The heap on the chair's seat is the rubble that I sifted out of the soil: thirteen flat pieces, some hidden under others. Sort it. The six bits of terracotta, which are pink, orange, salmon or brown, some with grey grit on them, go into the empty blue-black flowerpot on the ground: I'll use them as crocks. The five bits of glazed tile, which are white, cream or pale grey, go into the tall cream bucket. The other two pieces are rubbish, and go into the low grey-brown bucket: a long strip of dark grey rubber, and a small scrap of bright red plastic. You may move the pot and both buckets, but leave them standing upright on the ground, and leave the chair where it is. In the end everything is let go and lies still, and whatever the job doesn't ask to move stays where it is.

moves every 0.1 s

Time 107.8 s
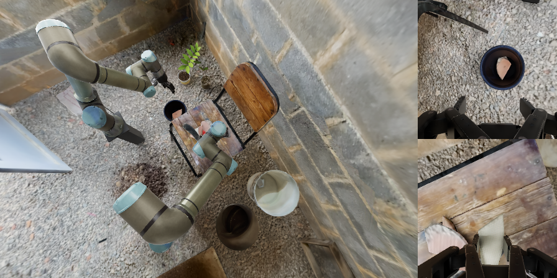C579 R504782303493600502511503401041 L427804399520596479424528559087

R501498500
hold
hold
R511501495500504500490
R541505478499513500490
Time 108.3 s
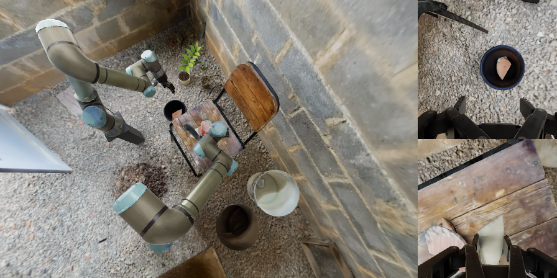C579 R507781301494600502508503400041 L427804399520596479424528559087

R580510453498526499490
R611516423496537499490
R625519397495545499490
R580514427496530500490
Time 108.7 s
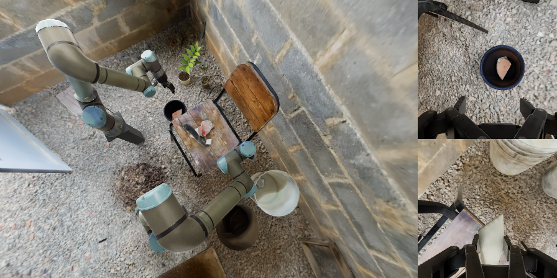C579 R545786274495600500463498407041 L427804399520596479424528559087

R575514417497531499490
R575515401497534500490
R564514411497530500490
R546512420497525500490
